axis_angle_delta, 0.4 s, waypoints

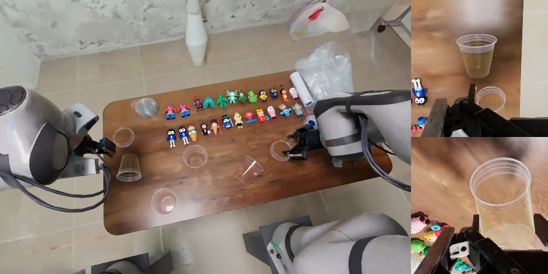R 344 -393 71, 27 40 -88, -83 56 0, 69. L 391 285 215, 3 2 -100, 5 100 2, 88. Camera 119 -12 852, 39 -8 -92, -21 -98 0

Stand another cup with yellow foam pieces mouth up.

right position: 0.7 -0.1 -1.2; rotation: -0.80 -0.15 -0.59 0.8; gripper: 7.0
left position: 2.3 -3.2 -5.6; rotation: -0.10 0.99 0.02 8.6
